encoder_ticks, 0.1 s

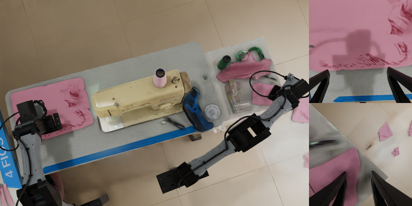R joints -74 147 119 -43 -7 -23, 174 -765 -22, 21 -27 -94, -77 -64 1, 44. L joints -1 107 83 -55 1 3, 393 219 93, 19 -1 -98, -7 -100 0, 98. Camera 95 -140 1487, 16 -6 -99, -36 -93 0
1204,3720,3398,1556,1964,1792,44,2031,3267,2995,1422,2055,2078,98

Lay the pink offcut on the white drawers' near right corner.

1204,3720,3386,1538,1941,1785,46,2031,3267,2995,1422,2055,2078,98
